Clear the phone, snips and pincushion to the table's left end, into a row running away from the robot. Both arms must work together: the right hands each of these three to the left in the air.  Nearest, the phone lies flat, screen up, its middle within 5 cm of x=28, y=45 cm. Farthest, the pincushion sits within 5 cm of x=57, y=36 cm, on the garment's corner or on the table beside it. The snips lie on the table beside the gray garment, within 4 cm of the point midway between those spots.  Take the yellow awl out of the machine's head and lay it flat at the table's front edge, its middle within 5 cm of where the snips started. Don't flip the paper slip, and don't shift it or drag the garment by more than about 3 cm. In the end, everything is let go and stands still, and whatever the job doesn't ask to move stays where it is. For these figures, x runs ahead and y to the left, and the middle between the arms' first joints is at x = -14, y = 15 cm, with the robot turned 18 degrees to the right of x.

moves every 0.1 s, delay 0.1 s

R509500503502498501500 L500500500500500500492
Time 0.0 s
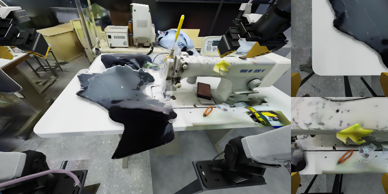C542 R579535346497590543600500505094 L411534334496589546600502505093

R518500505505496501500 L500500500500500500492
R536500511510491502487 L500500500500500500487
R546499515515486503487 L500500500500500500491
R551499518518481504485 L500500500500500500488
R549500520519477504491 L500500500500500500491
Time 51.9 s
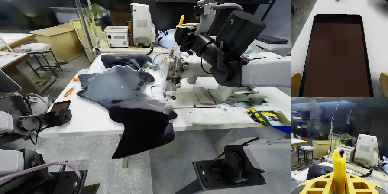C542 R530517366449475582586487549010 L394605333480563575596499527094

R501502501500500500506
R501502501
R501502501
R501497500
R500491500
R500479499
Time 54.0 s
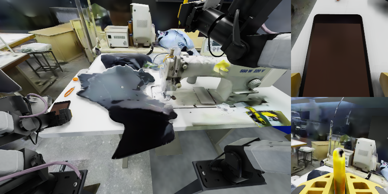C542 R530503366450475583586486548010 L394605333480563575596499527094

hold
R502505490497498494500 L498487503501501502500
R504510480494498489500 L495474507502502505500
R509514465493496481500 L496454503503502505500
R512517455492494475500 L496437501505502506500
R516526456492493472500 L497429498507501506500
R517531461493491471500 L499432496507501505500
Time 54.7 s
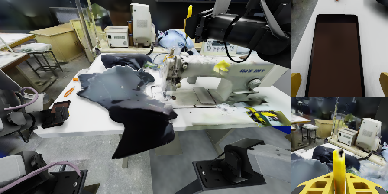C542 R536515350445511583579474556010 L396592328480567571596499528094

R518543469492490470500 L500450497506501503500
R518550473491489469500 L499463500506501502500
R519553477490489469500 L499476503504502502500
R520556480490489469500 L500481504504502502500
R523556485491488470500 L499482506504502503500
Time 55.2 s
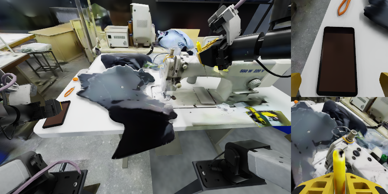C542 R546536338450547572562461568010 L396586326480567572596498529094

R525558488490488469500 L499482505504502503500
R527563493488489469500 L499482505504502503500
R530569497485490468500 L499482506504502503500
R536574502482492467500 L498485505504501503500
R539576504480492467500 L500492503
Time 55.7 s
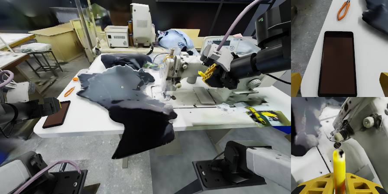C542 R556556335467574558536453581010 L396582327479564574596499528094

R542575507480493467500 L501497501
R544574506480493466500
R540573505483495470500
R536575502484496474500
R525566495488498483500
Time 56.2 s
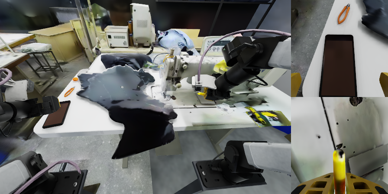C542 R571585342499592538511462592010 L395581327479563575596499528094

R515558490490499491500
R508544487492499496500
R504535487493500499500
R503525488494500500500
R502520488495501500500
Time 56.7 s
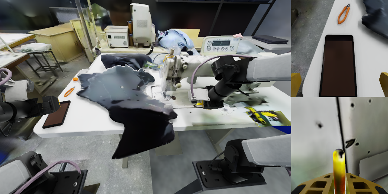C542 R573595342504593535507464593010 L395581327479563575596499528094

R502517488495501500500
R502517488495501501500
R501516489495501501500
R501516489495501501500
R501513491496501501500
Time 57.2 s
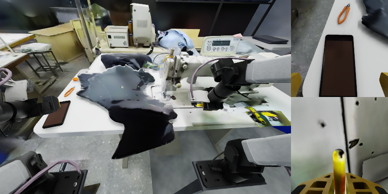C542 R574598340504594533507467594010 L395581327479563575596499528094

R501507495
R500503498
hold
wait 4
R499504500
R500508500
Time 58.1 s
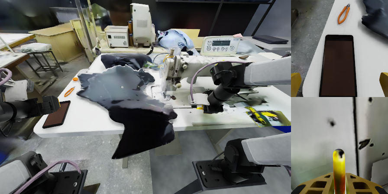C542 R574599339505595532507468594010 L395581327479563575596499528094

R500513499
R499515498
R499511498
R499508498
R499503500
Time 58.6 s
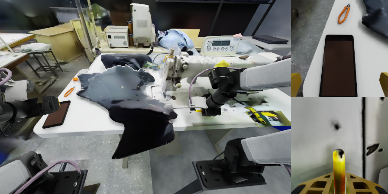C542 R574604339505595532508468594010 L395581327479563575596499528094

R499502500
R499500500499500500521
R499499500499500500521
R499499500500500500512
hold
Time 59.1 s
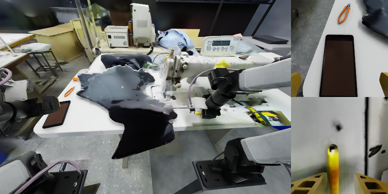C542 R574605339505595531508468595030 L395581327479563574596499528094

R499493501
R499487502
R499475502
R499460507504500500500
R499447507507500500500
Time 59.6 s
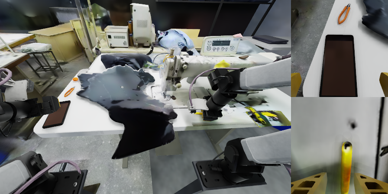C542 R574602335505597525507474596030 L395581327479563574596499528094

R498443503507500500500
R498453501507500500500
R498463504507500500500
R499476505505501500500
R499483506504501500500
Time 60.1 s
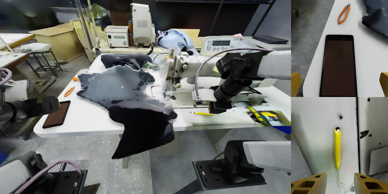C542 R574589333505596528507472596030 L395581327479563574596499528094

R499486507504500500500
R499487506504500500500
R499487506504500500500
R499489505503500500500
R499493503
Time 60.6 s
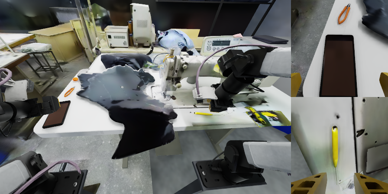C542 R574586335505595531508469595030 L395581327479563574596499528094

R499497502
hold
hold
hold
hold
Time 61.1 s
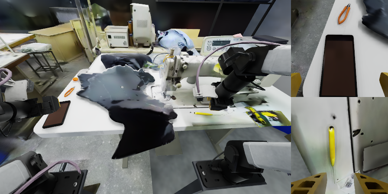C542 R574585335505595531508468595030 L395581327479563574596499528094

hold
hold
hold
hold
hold
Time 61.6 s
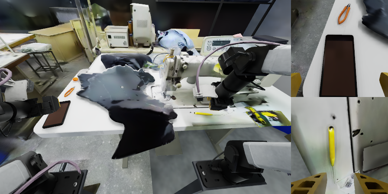C542 R574585335505595531508468595030 L395581327479563574596499528094

hold
hold
hold
hold
hold
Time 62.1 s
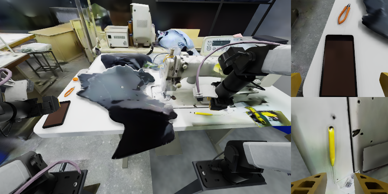C542 R574585335505595531508468595030 L395581327479563574596499528094

done
